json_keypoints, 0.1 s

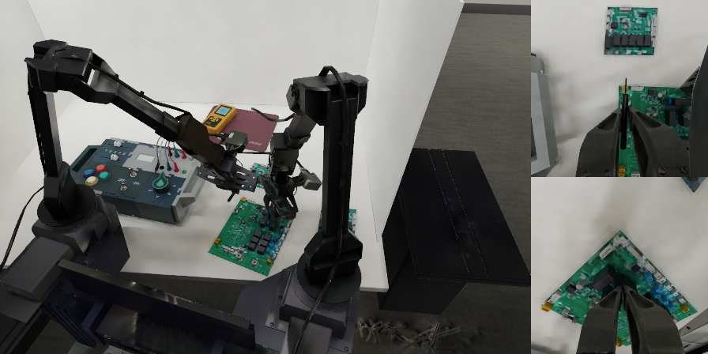R 212 -127 34, -11 6 -99, -78 -63 4, 0. L 235 -13 90, 41 -3 -91, -8 -100 0, 7. Camera -368 -282 819, 66 20 -72, 29 -96 0
{"right": {"points": [224.4, -134.1, 153.5, 219.4, -120.4, 34.0, 203.8, -133.0, 34.9]}, "left": {"points": [185.4, -8.7, 199.4, 233.8, -26.3, 90.1, 236.1, 0.8, 90.1]}}

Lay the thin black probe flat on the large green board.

{"right": {"points": [224.1, -134.7, 151.5, 218.9, -121.3, 31.9, 203.3, -133.9, 32.9]}, "left": {"points": [140.3, -19.0, 194.2, 188.8, -34.2, 85.0, 191.0, -14.4, 85.1]}}
